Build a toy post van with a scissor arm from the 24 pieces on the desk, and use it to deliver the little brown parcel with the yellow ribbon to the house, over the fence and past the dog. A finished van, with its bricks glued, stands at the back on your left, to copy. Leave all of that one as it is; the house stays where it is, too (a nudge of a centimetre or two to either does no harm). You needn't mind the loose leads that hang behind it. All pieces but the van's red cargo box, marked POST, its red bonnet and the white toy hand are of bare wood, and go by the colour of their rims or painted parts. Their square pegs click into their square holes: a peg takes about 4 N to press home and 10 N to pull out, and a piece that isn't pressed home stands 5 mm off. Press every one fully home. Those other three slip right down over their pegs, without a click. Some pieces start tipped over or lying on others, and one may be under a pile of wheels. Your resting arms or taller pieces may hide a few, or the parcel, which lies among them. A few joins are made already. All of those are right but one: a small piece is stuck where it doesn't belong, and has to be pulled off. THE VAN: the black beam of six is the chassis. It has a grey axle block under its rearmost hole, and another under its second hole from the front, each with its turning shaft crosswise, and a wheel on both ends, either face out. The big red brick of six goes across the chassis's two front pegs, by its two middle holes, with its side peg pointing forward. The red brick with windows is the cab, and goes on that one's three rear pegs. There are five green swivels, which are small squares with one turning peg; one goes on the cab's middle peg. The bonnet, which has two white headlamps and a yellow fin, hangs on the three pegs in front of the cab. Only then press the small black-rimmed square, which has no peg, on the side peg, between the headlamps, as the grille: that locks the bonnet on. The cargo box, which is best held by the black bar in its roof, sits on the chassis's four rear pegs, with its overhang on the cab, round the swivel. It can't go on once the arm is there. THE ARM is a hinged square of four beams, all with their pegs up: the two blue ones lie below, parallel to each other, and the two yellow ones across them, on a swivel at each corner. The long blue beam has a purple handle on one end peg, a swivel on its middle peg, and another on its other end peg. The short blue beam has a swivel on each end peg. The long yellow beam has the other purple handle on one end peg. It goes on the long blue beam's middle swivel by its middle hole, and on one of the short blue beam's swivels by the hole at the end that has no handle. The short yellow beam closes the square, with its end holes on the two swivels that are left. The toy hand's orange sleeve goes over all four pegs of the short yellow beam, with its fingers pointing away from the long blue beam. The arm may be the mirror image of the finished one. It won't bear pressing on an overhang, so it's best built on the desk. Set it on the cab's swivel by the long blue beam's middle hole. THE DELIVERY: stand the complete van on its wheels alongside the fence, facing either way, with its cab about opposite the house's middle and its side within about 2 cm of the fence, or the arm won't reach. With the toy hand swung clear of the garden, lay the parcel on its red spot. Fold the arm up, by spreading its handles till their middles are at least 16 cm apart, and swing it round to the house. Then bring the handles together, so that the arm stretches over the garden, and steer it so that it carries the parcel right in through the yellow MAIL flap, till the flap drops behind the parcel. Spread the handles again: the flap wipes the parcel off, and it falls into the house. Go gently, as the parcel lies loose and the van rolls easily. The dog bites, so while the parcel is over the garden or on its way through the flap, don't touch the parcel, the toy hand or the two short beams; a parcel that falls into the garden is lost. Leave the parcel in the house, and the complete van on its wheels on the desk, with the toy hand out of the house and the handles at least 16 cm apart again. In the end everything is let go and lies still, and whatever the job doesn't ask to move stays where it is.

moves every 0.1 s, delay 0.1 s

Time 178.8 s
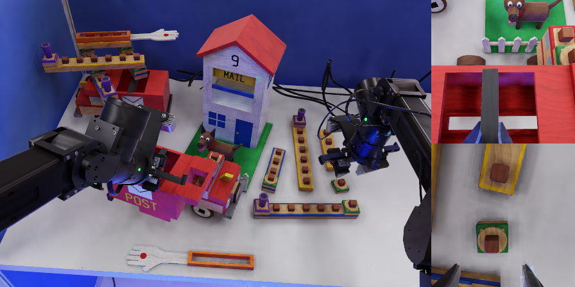C547 R578661379498599513598500521045 L477636360522579558593501464012

L500493504503499499490
L500495503
L500498501
hold
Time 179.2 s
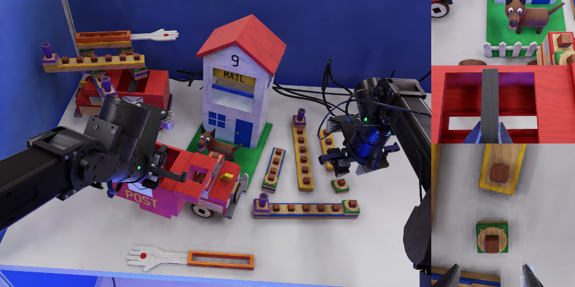C547 R578661379498599513598500521045 L477634361522577559593501464012

hold
hold
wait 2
L503500508
L506499517
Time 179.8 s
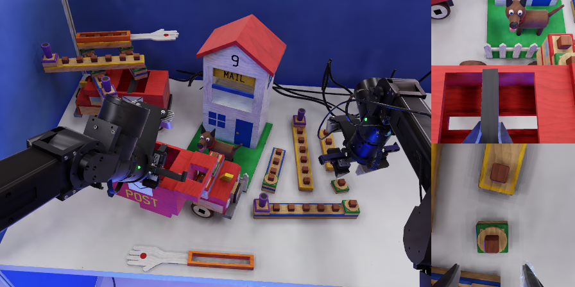C547 R578661379498599513598500521045 L477634362522577560593501465012

L509500527
L510502530500499500490
L508505525
L507506519
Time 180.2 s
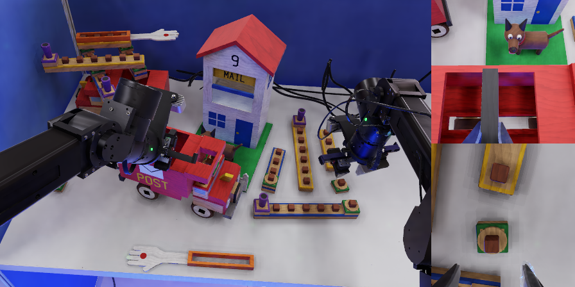C547 R578661379498599513598500521045 L481633371523575562594500465012

L504509510
L502511503
L501512500
L502512500
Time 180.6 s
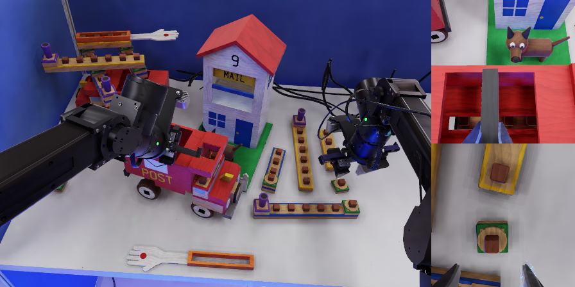C547 R578661379498599513598500521045 L482635375522576561594501466012

L502512500
L502511500
L502508501
L501505501
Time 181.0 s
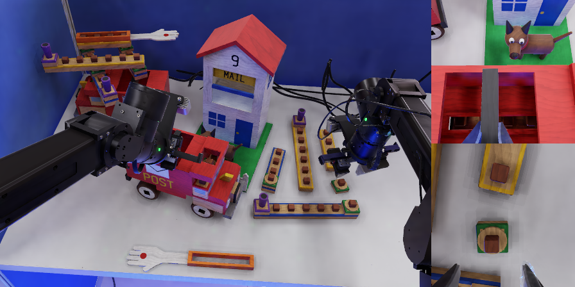C547 R578661379498599513598500521045 L483638375522576561594501466012

L501503501
L501503501
L500503501
L500503501
L501501500
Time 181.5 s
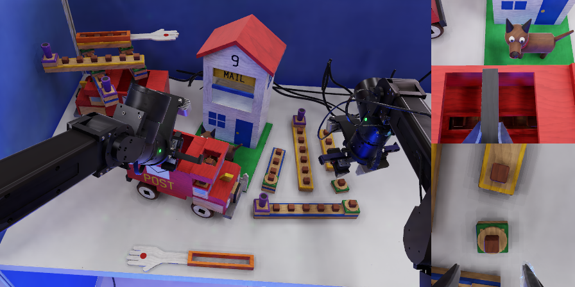C547 R578661379498599513598500521045 L483639375522576561594501466012

L500501500
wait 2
L501503500
L500505500
L500508500
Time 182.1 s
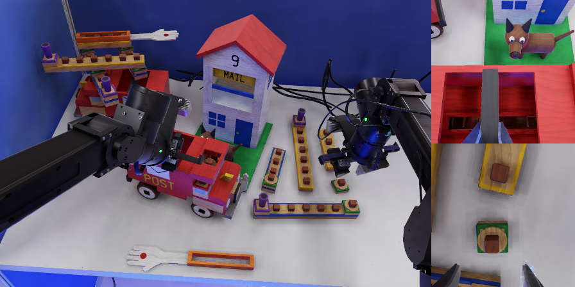C547 R578661379498599513598500521045 L483640375522576561594501466012

L500510499
L500510499
L500509499
L500508500
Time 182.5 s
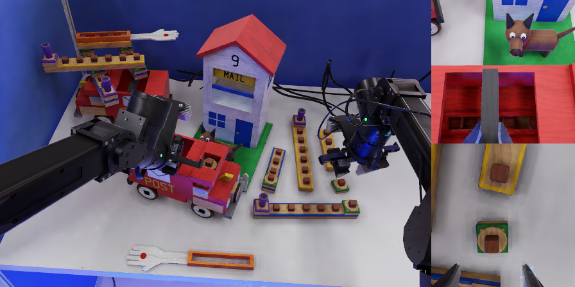C547 R578661379498599513598500521045 L483642375522576561594501466012

L500508500
L499507500
L499507500
L498507500
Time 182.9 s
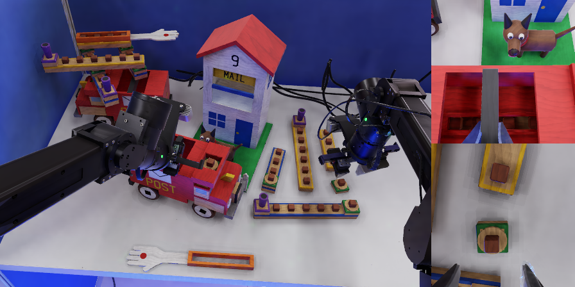C547 R578661379498599513598500521045 L484643375523575562594500465012

L498507500
L498507500
L498507499
L498506499
L498506500
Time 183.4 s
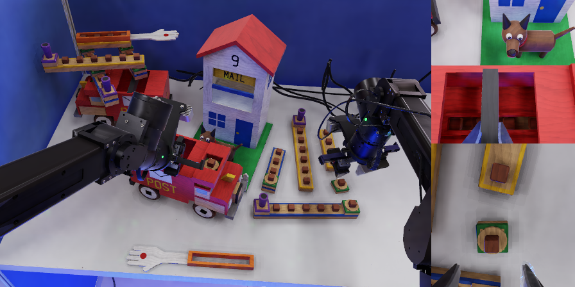C547 R578661379498599513598500521045 L484643375523575562594500465012

L498503499
L498499499
L498495499
L497492499
L497487499
L498485499
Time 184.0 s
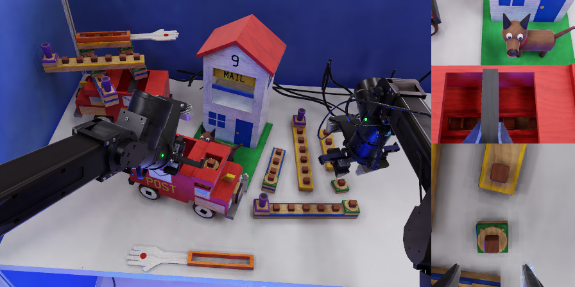C547 R578661379498599513598500521045 L484642375523576561594500465012

L496482499
L493479500
L491482491
L489485481
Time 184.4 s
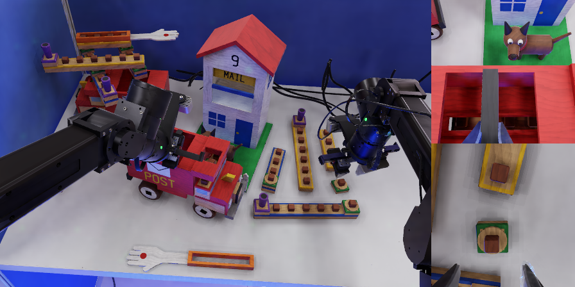C547 R578661379498599513598500521045 L483637375522576561594500465012

L488491472
L488495468
L491496472
L493495479
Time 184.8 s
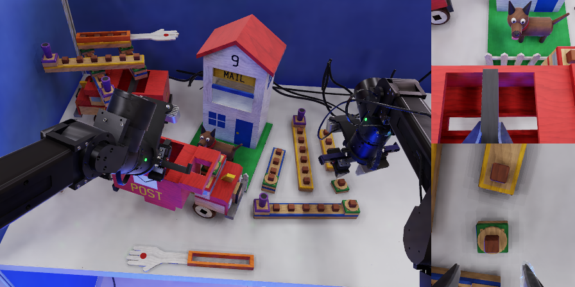C547 R578661379498599513598500521045 L478635365522577560594501465012

L496495490
L498496496
L499496499
L499496499
